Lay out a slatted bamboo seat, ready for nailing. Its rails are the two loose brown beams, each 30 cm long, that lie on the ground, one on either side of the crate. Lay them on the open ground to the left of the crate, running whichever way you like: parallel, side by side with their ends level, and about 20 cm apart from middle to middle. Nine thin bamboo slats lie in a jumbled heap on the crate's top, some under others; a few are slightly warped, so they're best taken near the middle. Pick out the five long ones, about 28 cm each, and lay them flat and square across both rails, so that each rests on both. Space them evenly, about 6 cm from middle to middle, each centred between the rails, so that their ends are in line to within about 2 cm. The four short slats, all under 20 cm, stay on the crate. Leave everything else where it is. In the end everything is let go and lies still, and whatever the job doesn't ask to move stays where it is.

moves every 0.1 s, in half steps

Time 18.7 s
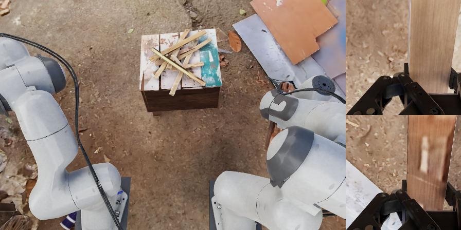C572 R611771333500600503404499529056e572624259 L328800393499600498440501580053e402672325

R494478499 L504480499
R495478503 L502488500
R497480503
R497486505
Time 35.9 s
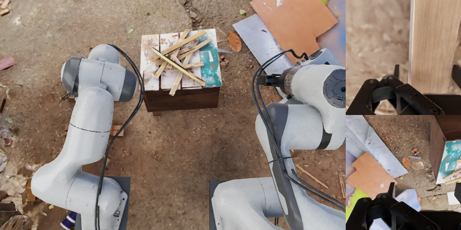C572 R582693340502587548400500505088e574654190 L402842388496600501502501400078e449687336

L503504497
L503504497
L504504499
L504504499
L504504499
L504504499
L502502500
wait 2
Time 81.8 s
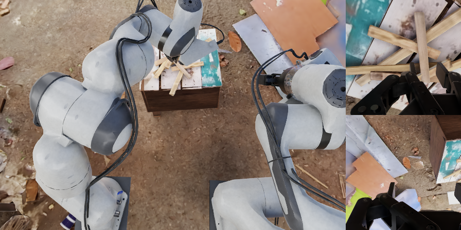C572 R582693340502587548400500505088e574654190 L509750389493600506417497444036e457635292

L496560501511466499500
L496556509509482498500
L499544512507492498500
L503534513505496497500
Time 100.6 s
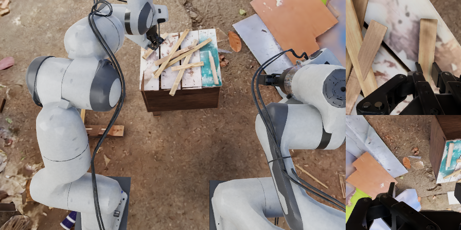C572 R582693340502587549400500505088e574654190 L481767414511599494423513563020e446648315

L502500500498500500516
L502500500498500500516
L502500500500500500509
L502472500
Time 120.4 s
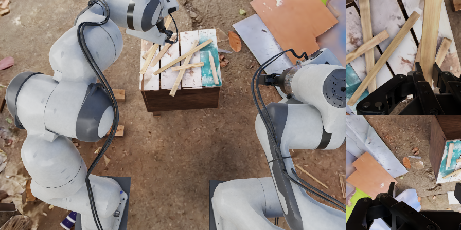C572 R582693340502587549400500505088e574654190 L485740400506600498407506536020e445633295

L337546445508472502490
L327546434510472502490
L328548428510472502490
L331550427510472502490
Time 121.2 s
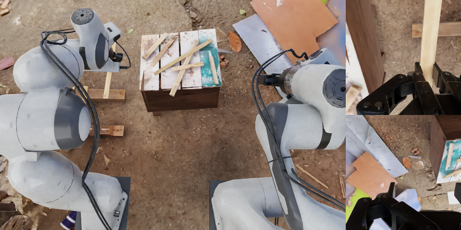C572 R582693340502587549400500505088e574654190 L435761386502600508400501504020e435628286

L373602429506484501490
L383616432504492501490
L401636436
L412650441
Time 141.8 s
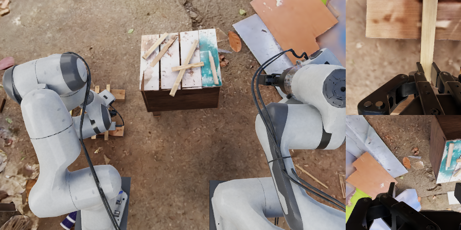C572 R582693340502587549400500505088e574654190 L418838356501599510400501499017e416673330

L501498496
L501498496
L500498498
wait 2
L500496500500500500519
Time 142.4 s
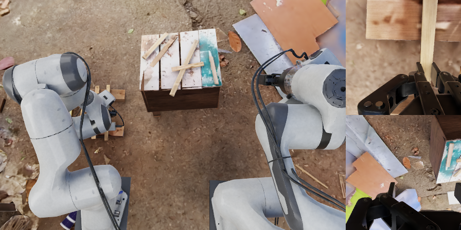C572 R582693340502587549400500505088e574654190 L418838356501599510400501499017e416673330

L500496500500500500519
L500496500500500500519
L500496500500500500512
hold
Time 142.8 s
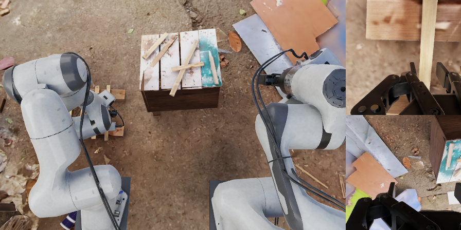C572 R582693340502587549400500505088e574654190 L418838356501599510400501499036e416673330

hold
hold
hold
hold
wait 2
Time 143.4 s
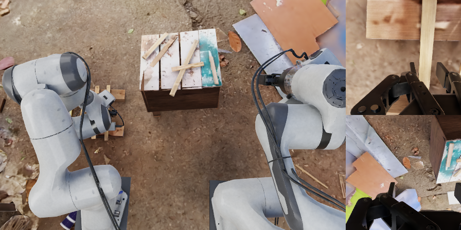C572 R582693340502587549400500505088e574654190 L418837356501599510400501499036e416672330

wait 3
L500476500
L500448500
L500404500
L503368497
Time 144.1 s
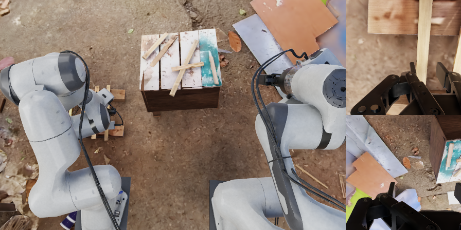C572 R582693340502587549400500505088e574654190 L417831357500599512400500499036e417666327

L509334498496504499500
L513312499494510499500
L525300508494522499500
L531296516494534499500
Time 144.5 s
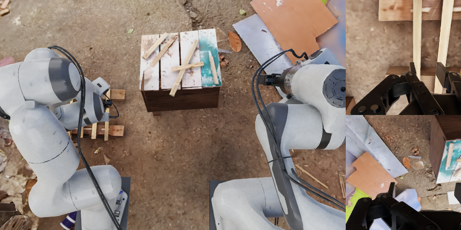C572 R582693340502587549400500505088e574654190 L418807360501599511400500504036e422645311

L536300528494542499500
L539304534494548499500
L535310542494550499500
L531314547494550499500
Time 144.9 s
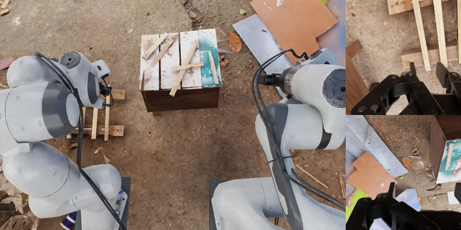C572 R582693340502587549400500505088e574654190 L424780366503600508403501525036e430629287

L538320555494550499500
L549322560495550497500
L575334562495550495500
L597344564496552493500
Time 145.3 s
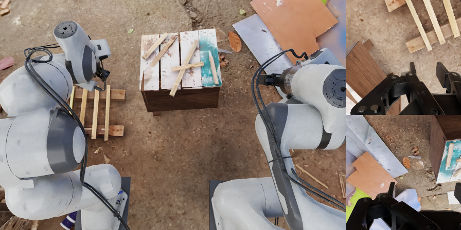C572 R582693340502587549400500505088e574654190 L429754373502600505412499547036e435624272

L629366561494552490500
L652386559494552490500
L674416554492552490500
L688440549492552490500
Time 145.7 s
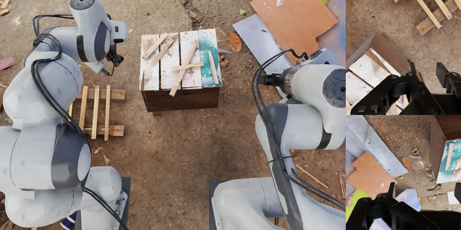C572 R582693340502587549400500505088e574654190 L448737380503600504425500566036e439624268

L696470541490552489500
L699494537490554489500
L699510536488554491500
L697518537488554491500
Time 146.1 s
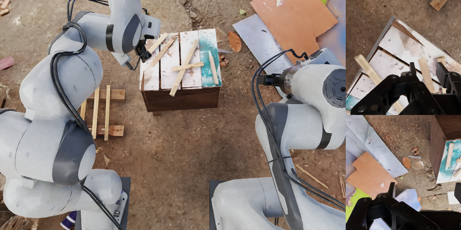C572 R582693340502587549400500505088e574654190 L476734382505600501443502582036e441625274

L694518538489554493500
L693518538489552493500
L680516537489550493500
L671514535489546493500
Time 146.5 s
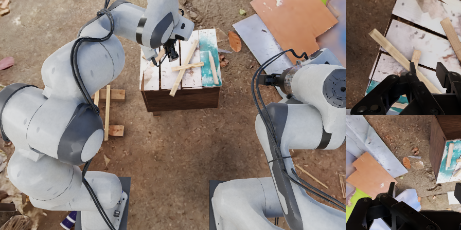C572 R582693340502587549400500505088e574654190 L502736384505600498463504593036e444629286

L646514533489540493500
L628512532489534493500
L602510528489528495500
L584508525491524496500
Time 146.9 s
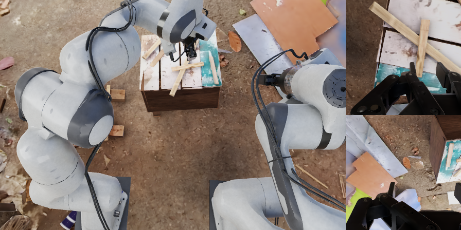C572 R582693340502587549400500505088e574654190 L518737386505600496477505597036e448634296

L559506521491518496500
L539504518491514494500
L525502515493510494500
L517502513493508494500
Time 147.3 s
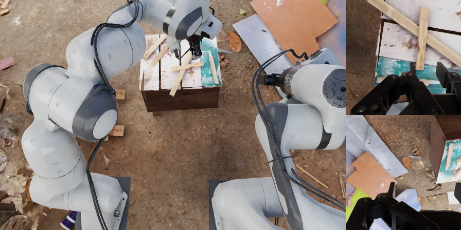C572 R582693340502587549400500505088e574654190 L522738388505600495480506598036e449637300

L516500508493508496500
L516500508493508496500
L516502508495506495500
L515502506497504495500
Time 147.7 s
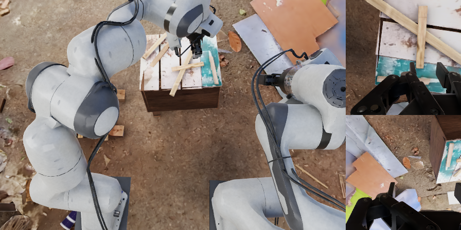C572 R582693340502587549400500505088e574654190 L523738389506600493483508598036e450638301

L510502502
L504500499
L501496496
L499496496
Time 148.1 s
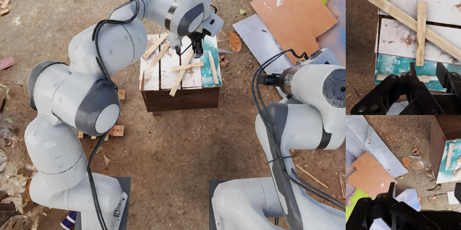C572 R582693340502587549400500505088e574654190 L525738389506599492484509598036e450639303

L497496495
L497498495
L497498495
L497498495
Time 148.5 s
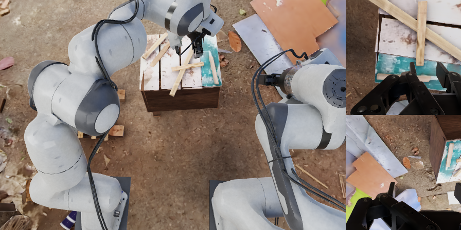C572 R582693340502587549400500505088e574654190 L525738389507599492484509598036e450639303

L497498495
L497498495
L497498497
L496528499
L495558503
L497588503
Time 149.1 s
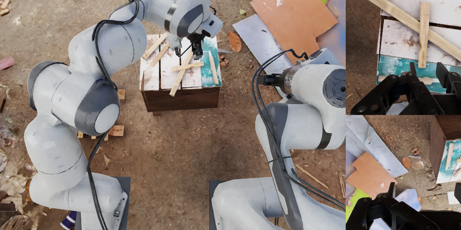C572 R582693340502587549400500505088e574654190 L524740388506599490484511598036e450639303

L503610511
L507610514
L509600515
L509578515506500501500
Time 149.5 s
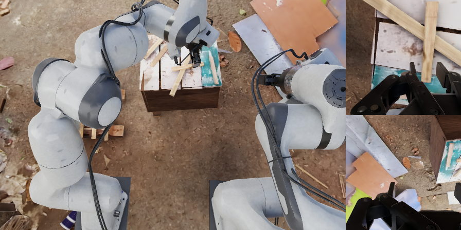C572 R582693340502587549400500505088e574654190 L524754387508599488483513598036e450642307

L511560515507500504500
L508542516507500504500
L508534516509500504500
L508528518510500502500
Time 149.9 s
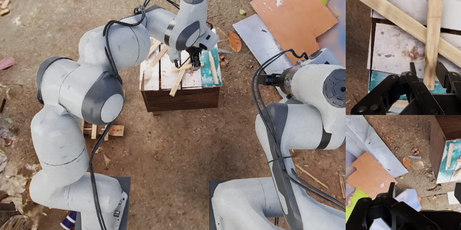C572 R582693340502587549400500505088e574654190 L524759386508599488484514598036e451644309

L508526518510498502500
L506524518510498502500
L506522518509498504500
L506520516509498504500
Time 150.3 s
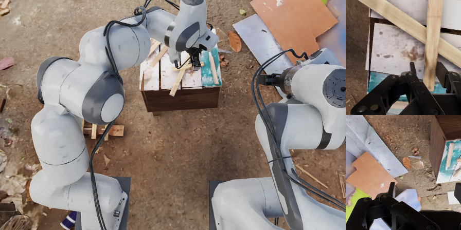C572 R582693340502587549400500505088e574654190 L524759387508599488484513598036e451644310

L506518516507498504500
L506518516508498502500
L507516514506498501500
L504512509
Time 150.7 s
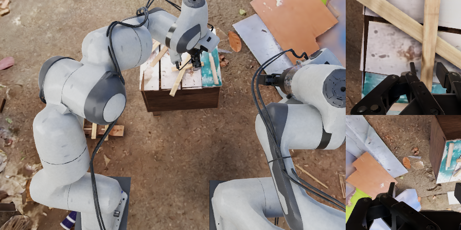C572 R582693340502587549400500505088e574654190 L525761388507599491483510598036e452645310

L502506507
L501504504
L501504504
L501504504
L501504504
L501504504
L501504504
L501504504
L501504504
L501504504
L501504504
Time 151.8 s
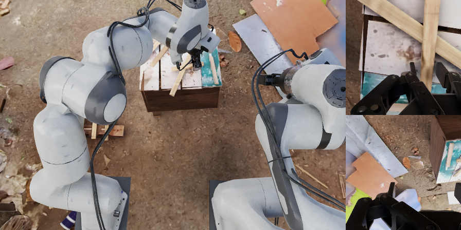C572 R582693340502587549400500505088e574654190 L525761388506599491483510598036e452645310

L501504504500500500464
L501504504500500500464
L501504502500500500466
L503504495498502500476
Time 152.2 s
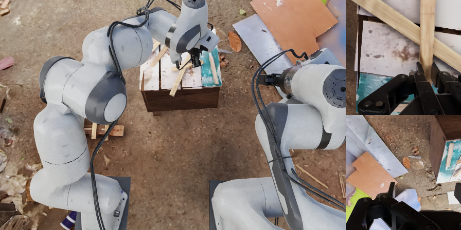C572 R582693340502587549400500505088e574654190 L525761390506600493483508598016e452645310

L504504491498502500484
L504504491498502500484
L504504491498502500484
L504504491
L504504491
L504504491
L504504491
L504504491
L504504491
L504504491
L504504491
L504504491
L504504491
L504484491
L504464491
L506448491496482501490
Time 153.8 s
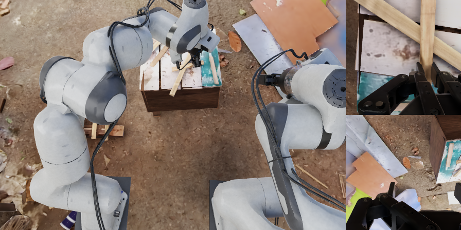C572 R582693340502587549400500505088e574654190 L525761389506600493482508598016e452645310

L504434493494462500490
L501430496494434500490
L498430500494416500490
L499440498493404502490
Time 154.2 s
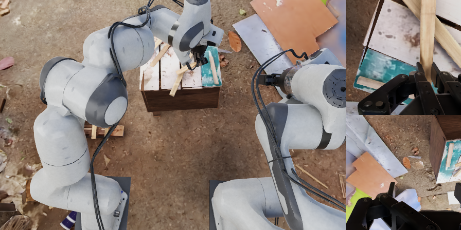C572 R582693340502587549400500505088e574654190 L528756389509599492454511588016e453644308

L503450497493400502490
L505468497493404502490
L506484500494410500490
L503504503496436499490
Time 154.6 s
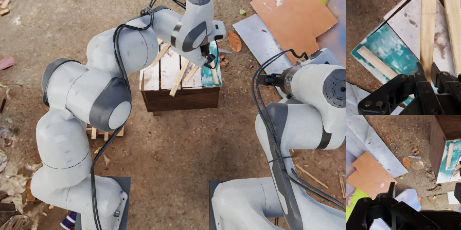C572 R582693340502587549400500505088e574654190 L530755387509599492420512559016e455643307

L500518506500462498490
L496522507501480496490
L496520509501488496490
L493510511503492495490
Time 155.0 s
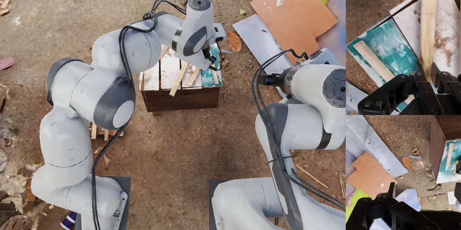C572 R582693340502587549400500505088e574654190 L531760386509599492415512551016e457644308

L493500513503492495490
L500500500500500500490
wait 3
L500500500500500500520
L500500500500500500520
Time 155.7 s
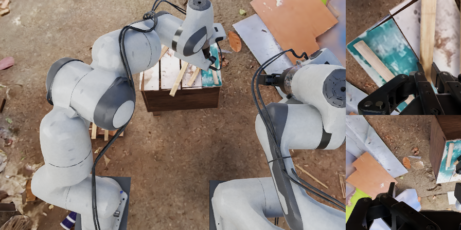C572 R582693340502587549400500505088e574654190 L531760386509599492415512551020e457644308

L500500500500500500520
L500500500500500500512
hold
hold
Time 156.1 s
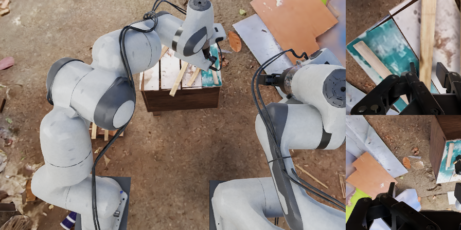C572 R582693340502587549400500505088e574654190 L531761386509599492415512551036e457644307

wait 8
L500478500
L500456500
L484426500500496500500
L463396499502492500500
L435384498502484500500
L411382494501480502500
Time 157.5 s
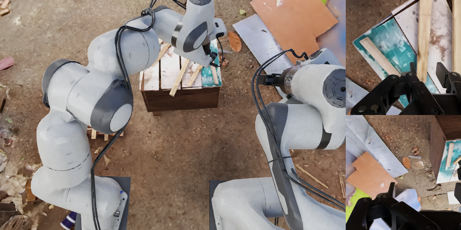C572 R582693340502587549400500505088e574654190 L529752387508599493414511549036e455641304

L400402487501478502500
L398420481501480502500
L413440476500482500500
L426450475500484500500
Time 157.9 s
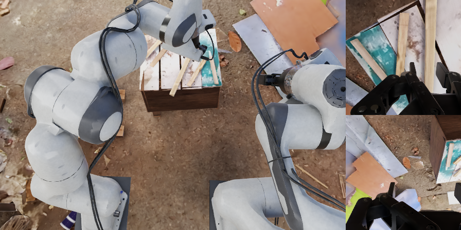C572 R582693340502587549400500505088e574654190 L518744387507600495410509542036e451636298

L448460479500488500500
L464468481500492500500
L475472483499494498500
L481474487499494498500
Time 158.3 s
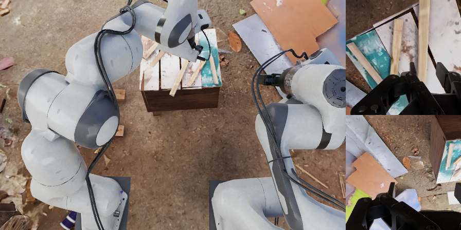C572 R582693340502587549400500505088e574654190 L515742386507600496409508541036e450634295

L482474489499494498500
L482474491
L482474491
L485480492
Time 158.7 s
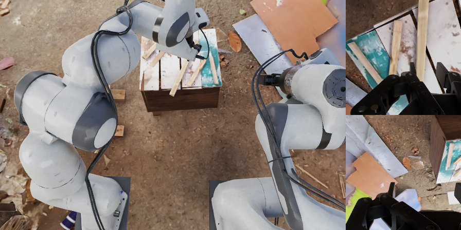C572 R582693340502587549400500505088e574654190 L513740386508600495408509538036e449633293

L491490494
L499498496
L502504499
L506506501
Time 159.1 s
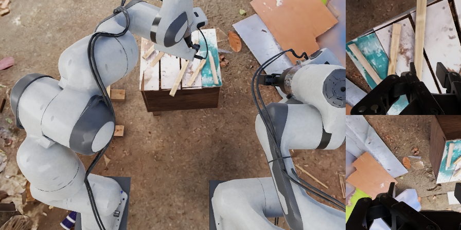C572 R582693340502587549400500505088e574654190 L511739385507600495408509538036e448632291

L505504503
L505504503
L505504503
L505504505
L505504505
L505504505
L503502505
L504500507
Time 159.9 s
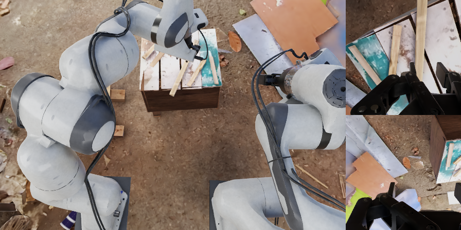C572 R582693340502587549400500505088e574654190 L512739384507600495408509538036e448632292

L504498507
L502498507
L503498505
hold
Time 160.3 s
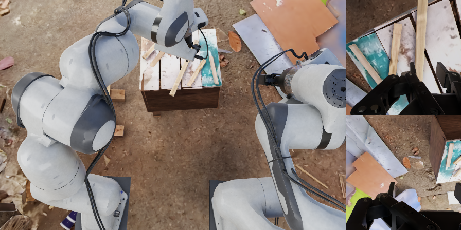C572 R582693340502587549400500505088e574654190 L512739385508600495408509538036e448632292

hold
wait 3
L500528502
L500558502
L501588502
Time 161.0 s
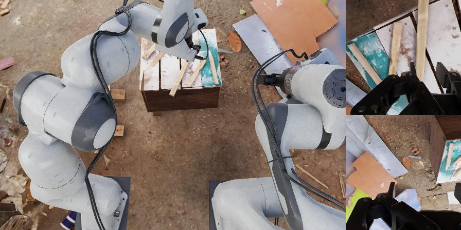C572 R582693340502587549400500505088e574654190 L513742385508600495408510538036e449633294

L502608500
L500602498
L499586498
L497562497505502503500
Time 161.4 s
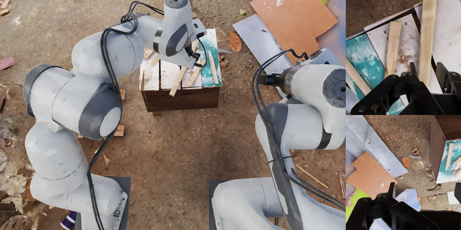C572 R582693340502587549400500505088e574654190 L514757385510599493408512537036e450637300

L497542497507502504500
L495528497507502506500
L495520497507502506500
L493516496505502505500
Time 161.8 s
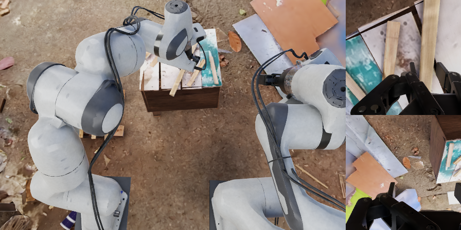C572 R582693340502587549400500505088e574654190 L514761385510599493408512538036e451638302

L493514496505502505500
L493510496505502505500
L492508498505502505500
L492506498507502506500
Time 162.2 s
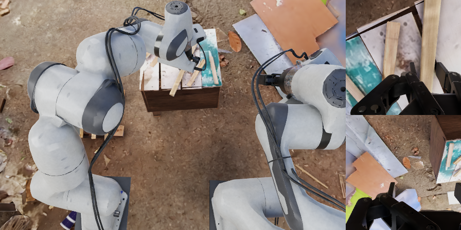C572 R582693340502587549400500505088e574654190 L514762385510599493408512538036e451639303

L492506498507502506500
L492506498505500505500
L493504496
L493502496
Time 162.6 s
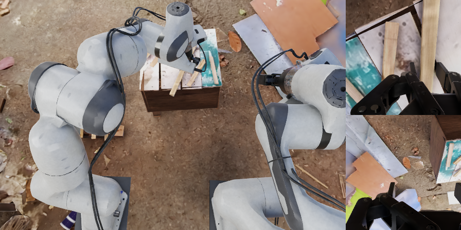C572 R582693340502587549400500505088e574654190 L514762385509599494409510539036e451639302

L493502496
L493502496
L493502496
L493502496
